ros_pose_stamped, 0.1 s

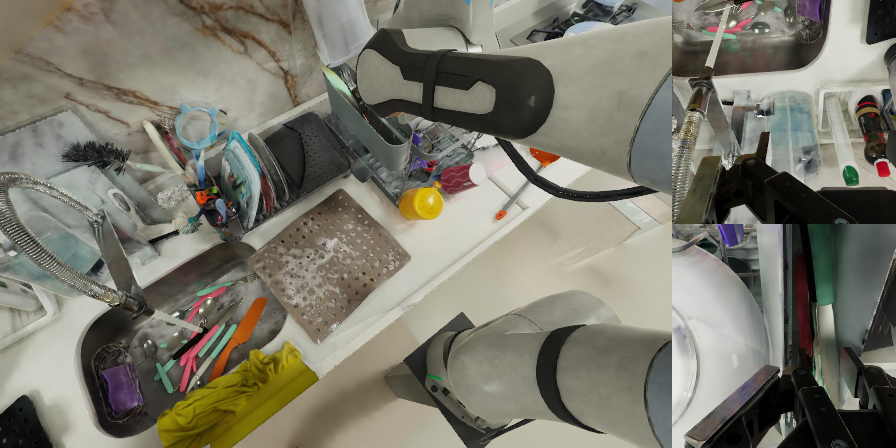R 523 -414 517, 40 0 -92, 1 100 1, 29. L 346 352 594, 48 2 -88, 2 100 3, 88. Camera 131 -47 1014, 36 -26 -90, -58 -81 0
right_pose: {position: {x: 0.5232, y: -0.4144, z: 0.5168}, orientation: {x: 0.004, y: 0.979, z: 0.002, w: 0.204}}
right_gripper: {position: 0.0294}
left_pose: {position: {x: 0.3457, y: 0.3521, z: 0.5944}, orientation: {x: 0.013, y: 0.968, z: 0.012, w: 0.249}}
left_gripper: {position: 0.0877}

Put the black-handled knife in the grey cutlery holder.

right_pose: {position: {x: 0.5219, y: -0.4182, z: 0.5192}, orientation: {x: 0.004, y: 0.979, z: -0.002, w: 0.203}}
right_gripper: {position: 0.0291}
